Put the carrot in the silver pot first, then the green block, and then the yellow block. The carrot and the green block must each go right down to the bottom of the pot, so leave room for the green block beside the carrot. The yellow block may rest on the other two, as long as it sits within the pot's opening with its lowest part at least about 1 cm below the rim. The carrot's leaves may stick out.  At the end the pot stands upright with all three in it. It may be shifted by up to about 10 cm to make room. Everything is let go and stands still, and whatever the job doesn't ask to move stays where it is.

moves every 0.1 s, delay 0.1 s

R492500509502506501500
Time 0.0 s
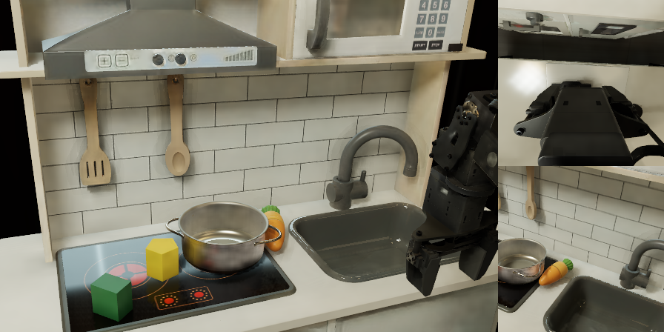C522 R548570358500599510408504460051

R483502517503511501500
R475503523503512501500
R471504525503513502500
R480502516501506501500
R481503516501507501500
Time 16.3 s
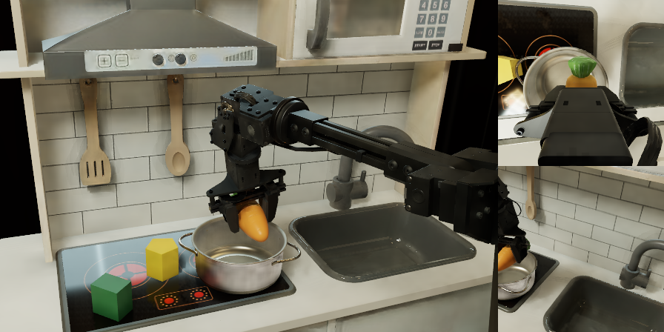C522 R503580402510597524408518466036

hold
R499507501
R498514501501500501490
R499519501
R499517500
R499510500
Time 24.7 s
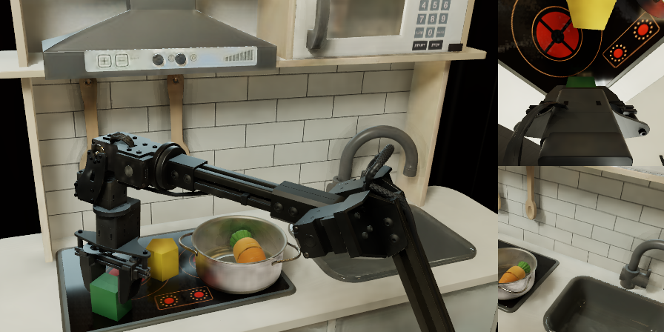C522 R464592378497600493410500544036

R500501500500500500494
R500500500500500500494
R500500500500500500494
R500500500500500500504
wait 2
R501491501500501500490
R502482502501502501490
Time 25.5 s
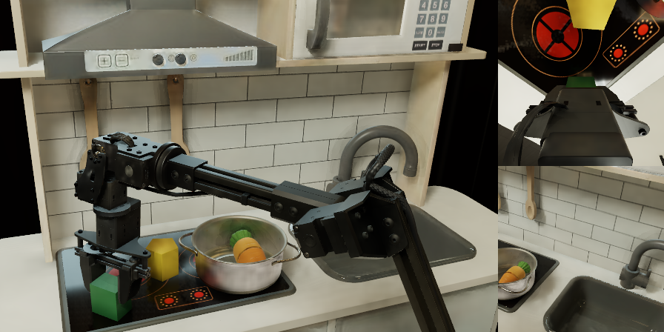C522 R464592378497600493410500544036

R509473506500505500490
R514465510500508500490
R521468514501512501490
R529475520501515500490
R529481519500514499490
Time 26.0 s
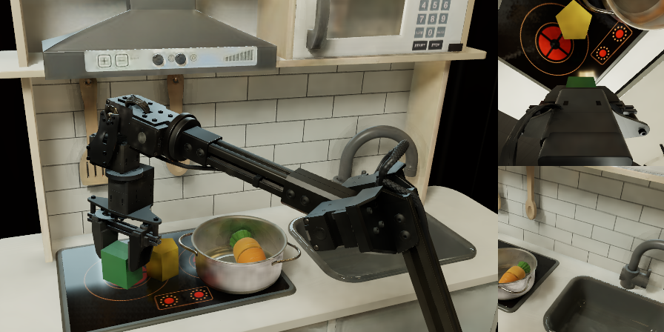C522 R468581380495600494415499553036

R530483519500515499490
R532484520500516499490
R529485518500514499490
R529486519500515499490
R529487518500515499490
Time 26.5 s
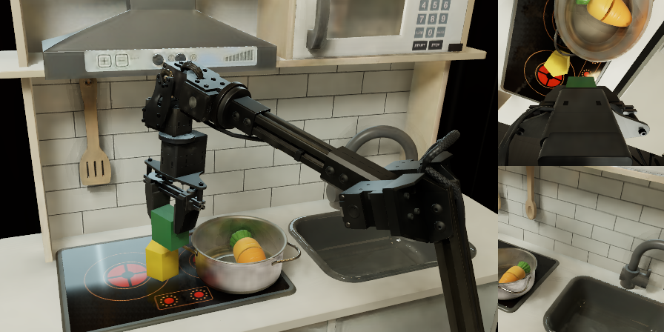C522 R482573389494600495431500573036

R527489516500513499490
R523496514501512500490
R519501513501512500490
R516502511501510500490
R513501510501508500490
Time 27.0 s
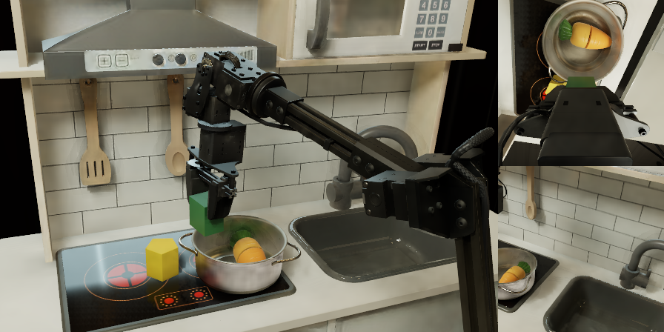C522 R490573393494600495444501583036

R509503507501506500490
R506505504501505500490
R505505503501504500490
R505504503501504500490
R505504504501505500490
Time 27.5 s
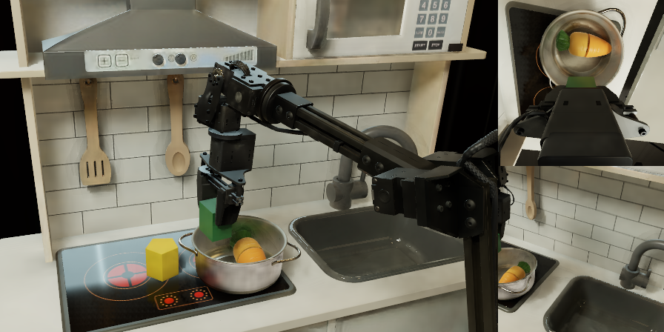C522 R492576395493600496451500587036

R505502503501504499490
R504500503
R503498503
R503498502
R503498503
R503498502
R502498502
R501499502
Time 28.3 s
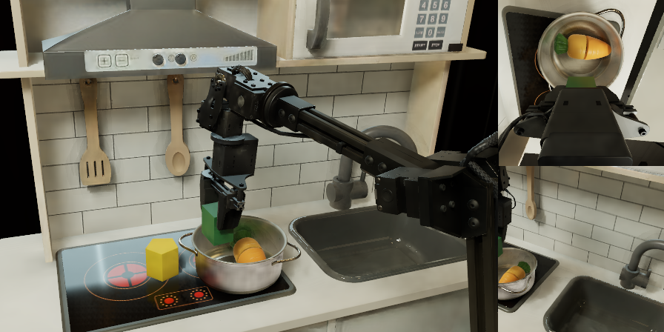C522 R493577395493600496453501588036

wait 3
R502508501500499500490
R503516502500498500490
R503520502
R502519501
R501511500
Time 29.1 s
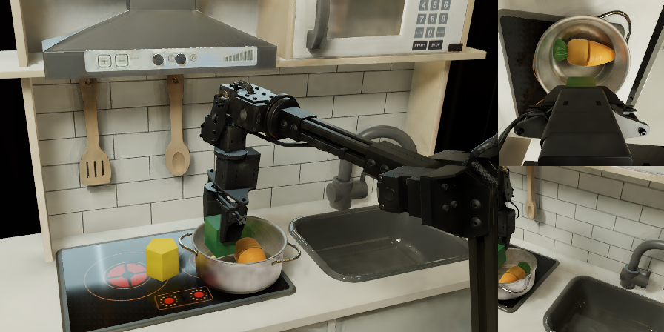C522 R494584396493600496454500589036

R500509500
R500510500500499499490
R500511499
R500509500
R500509500
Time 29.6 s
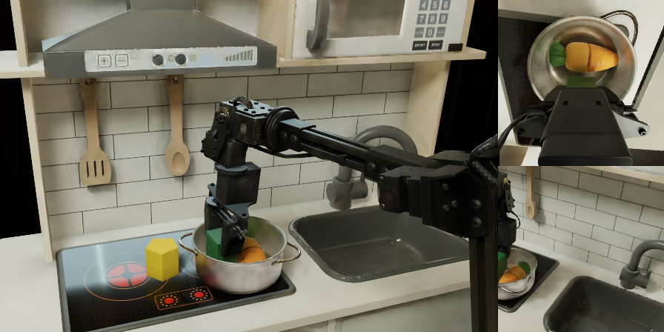C522 R494587396493600496454500589036

R500509500
R500507499
R500506499
R500506500
R499505500
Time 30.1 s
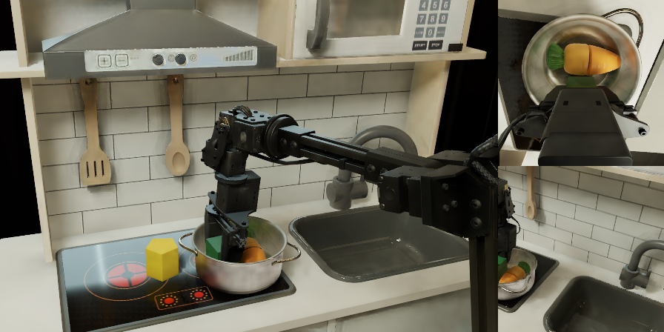C522 R494589396493600496455500589036

R500504500
R500504500500498500514
R500503500500498500508
R500503500499499500505
R500502500
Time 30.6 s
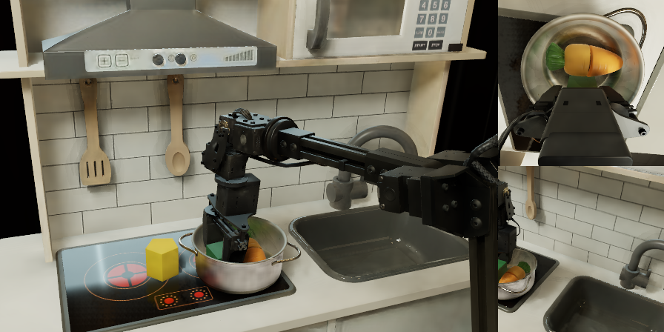C522 R494590396493600497454500589045

R500502499
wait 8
R499489500
R498480499
R488471500503499499507
R478466501504498500507
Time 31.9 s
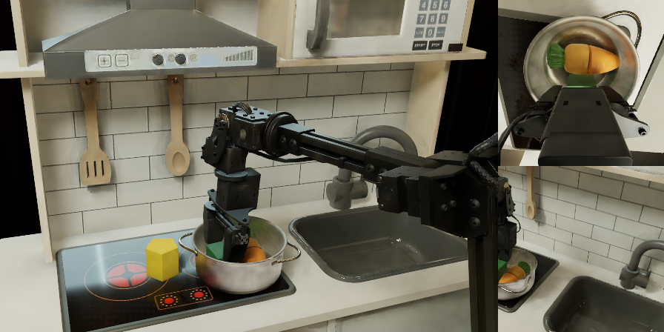C522 R493585397494600497453500588047

R470478501505496499500
R469493500504495498500
R474501499502496497500
R479503499502497498500
R483504500503497499500
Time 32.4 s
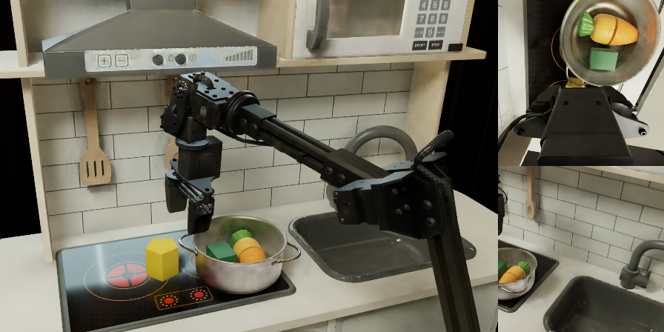C522 R481579399495600502447495585050

R485504499503498499500
R488503500503499499500
R491501499
R494502499
R495503499501499500500
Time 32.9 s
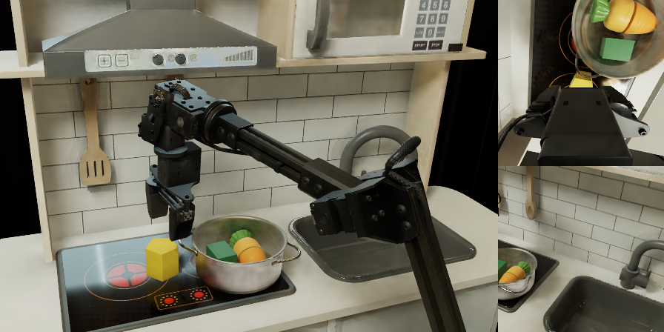C522 R477582399496600504445495583050

R495505499
R496505499502499499500
R496504499
R497502499
R498501499
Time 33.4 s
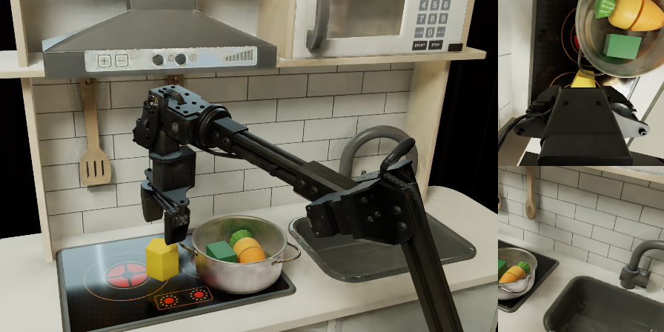C522 R475583399496600506444493583050

R498500499
hold
hold
hold
hold
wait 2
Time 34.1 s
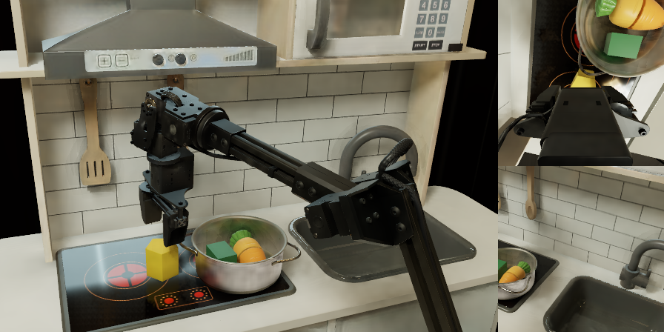C522 R475583399497600506444493582050

hold
R499506499498500499500
R498513498497499499500
R499516499496500498500
R501514500497500498500
R502511500497500499500
R502509500
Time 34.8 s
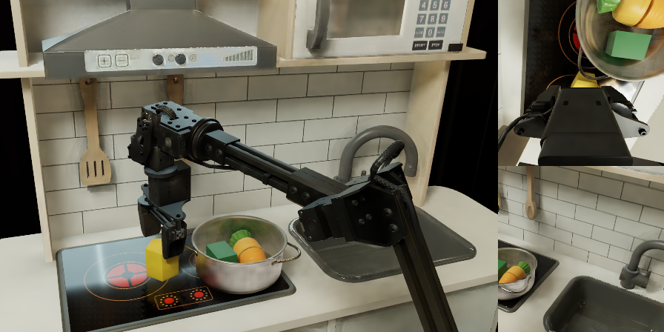C522 R475588399500600504444497583050

R501508499498500499500
R501508499
R500506499
R501506499498500500500
R501507500
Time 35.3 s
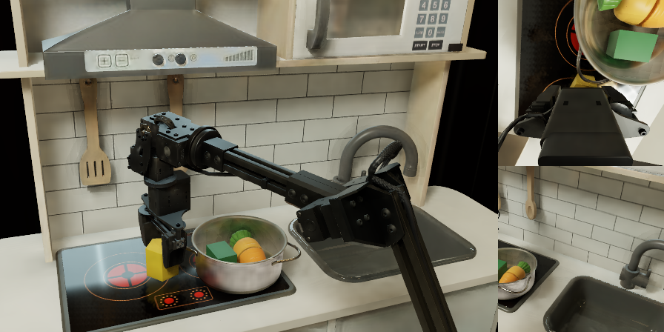C522 R475592399501600503444498583050

R500506499
R500503499
R501502499498500500494
R501502499498500500494
R500502499498500500489
